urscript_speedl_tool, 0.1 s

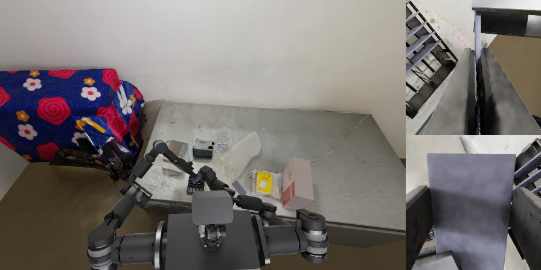R 2 1071 531, -42 66 62, 43 75 -50, 46. L -46 1063 519, 65 71 -26, 49 -65 -58, 1. Camera 1246, 0 79 62, 100 0 0

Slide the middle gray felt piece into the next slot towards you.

speedl(in_tool([0.000, 0.000, 0.000, 0.00, 0.00, 0.00]), a=5) # right
rq_move(128) # right
speedl(in_tool([0.000, 0.000, 0.000, 0.00, 0.00, 0.00]), a=5) # left
rq_move(255) # left
